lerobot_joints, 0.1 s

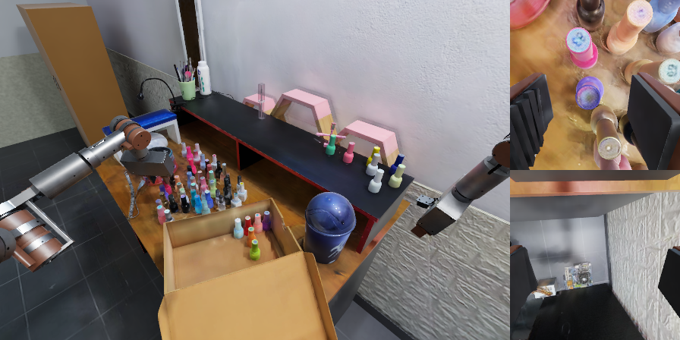R joints -62 43 98 -119 55 127 -8, 579 -459 167, 27 -1 -96, 60 -78 17, 72. L joints -143 -72 130 -64 -33 83 -32, 841 349 108, 34 -4 -94, -10 -100 0, 43. Torso joints 542. Base. Head 0 37. Camera 149 -1 676, 80 0 -61, 0 -100 0
{"right_j1.pos": -62.4, "right_j2.pos": 42.6, "right_j3.pos": 97.5, "right_j4.pos": -119.1, "right_j5.pos": 55.3, "right_j6.pos": 126.7, "right_j7.pos": -7.5, "right_grip.pos": 100, "left_j1.pos": -143.3, "left_j2.pos": -72.5, "left_j3.pos": 129.7, "left_j4.pos": -64.0, "left_j5.pos": -32.6, "left_j6.pos": 83.2, "left_j7.pos": -31.6, "left_grip.pos": 59, "t1.pos": 542.0, "forward.pos": 0.0, "left.pos": 0.0, "turn_left.pos": 0.0, "pan.pos": 0.0, "tilt.pos": 37.4}

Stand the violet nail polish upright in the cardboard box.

{"right_j1.pos": -62.4, "right_j2.pos": 42.6, "right_j3.pos": 97.5, "right_j4.pos": -119.1, "right_j5.pos": 55.3, "right_j6.pos": 126.7, "right_j7.pos": -7.5, "right_grip.pos": 100, "left_j1.pos": -142.1, "left_j2.pos": -72.5, "left_j3.pos": 129.7, "left_j4.pos": -63.6, "left_j5.pos": -32.0, "left_j6.pos": 81.7, "left_j7.pos": -31.6, "left_grip.pos": 57, "t1.pos": 542.0, "forward.pos": 0.0, "left.pos": 0.0, "turn_left.pos": 0.0, "pan.pos": 0.0, "tilt.pos": 37.4}
